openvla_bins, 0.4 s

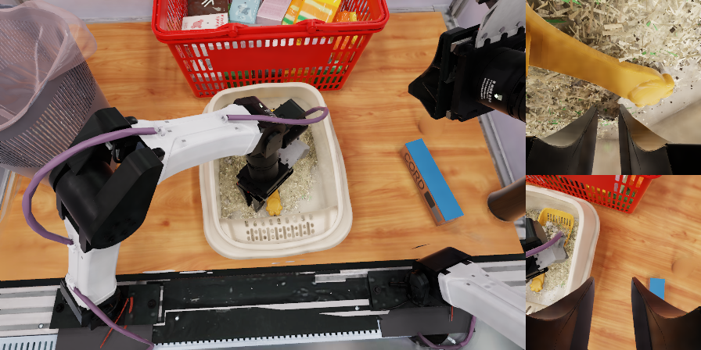R 221 -124 448, -31 -53 79, 93 -34 13, 31. L -14 59 728, 11 50 86, 72 55 -41, 21. Camera 717, 0 -39 -92

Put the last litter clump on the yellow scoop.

128 128 128 128 128 128 95 128 102 84 137 129 128 0
